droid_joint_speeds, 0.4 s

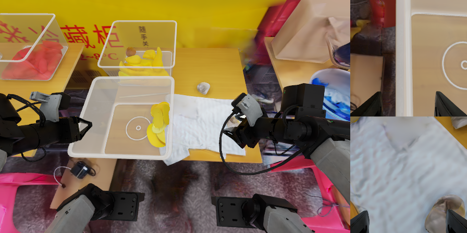R joints -7 64 39 -40 -32 -48, 252 -172 107, 42 49 -77, 75 -67 -2, 69. L joints 38 59 43 -51 27 29, 224 309 129, 56 -14 -82, 1 -99 17, 47. Camera 58 -4 547, 44 4 -90, 4 -100 -2

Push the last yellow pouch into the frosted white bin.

[0.00, 0.00, 0.00, 0.00, 0.00, 0.00, 0.28, 0.31, 0.00, 0.49, -0.68, 0.10, 0.34, 0.46]
